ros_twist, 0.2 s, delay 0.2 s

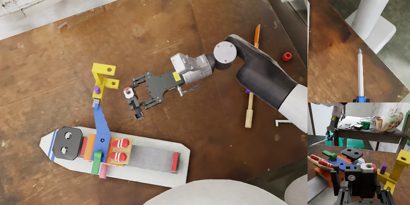R 408 -66 154, 6 99 -15, 99 -5 10, 46. L 237 347 89, -24 -35 -90, -74 67 -6, 19. Camera 154 5 979, 25 -12 -96, -44 -90 0

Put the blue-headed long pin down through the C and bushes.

right_twist: {linear: {x: 0.027, y: 0.020, z: -0.011}, angular: {x: 0.10, y: 0.06, z: -0.03}}
right_gripper: {position: 0.001}
left_twist: {linear: {x: 0.028, y: -0.043, z: 0.062}, angular: {x: 0.08, y: -0.15, z: -0.09}}
left_gripper: {position: 0.000}
